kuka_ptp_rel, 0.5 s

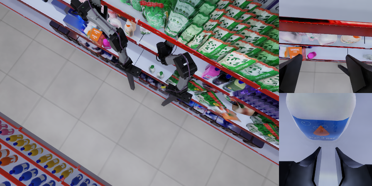R joints 56 103 39 25 51 31, 311 9 359, 92 -4 -40, -3 -100 3, 27. L joints 77 93 101 -81 54 68, 190 510 606, 83 -3 -56, -1 -100 2, 87. Camera -335 -48 1588, 15 8 -99, 46 -89 0

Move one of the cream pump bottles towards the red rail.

R: PTP_REL {A1 -13.33, A2 -38.34, A3 -14.62, A4 -26.96, A5 -22.24, A6 -11.46}
R: GRIP(52.2)
L: PTP_REL {A1 1.25, A2 -9.40, A3 -30.62, A4 17.03, A5 7.69, A6 6.85}
